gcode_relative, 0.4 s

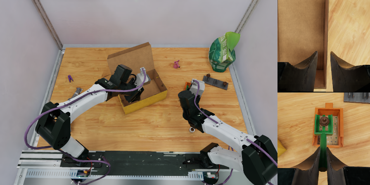R 299 -236 109, 86 -25 -43, -29 -96 -1, 13. L 287 31 133, 27 -65 -71, -90 -42 5, 23. Camera -162 10 956, 50 2 -87, 1 -100 -1

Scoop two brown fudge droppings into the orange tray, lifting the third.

T1 G91 G1 X-0.3 Y-0.1 Z0.3 A-0.1 B0.2 C0.0 S0.0
T2 G91 G1 X0.0 Y0.0 Z0.0 A0.0 B0.0 C0.0 S24.0
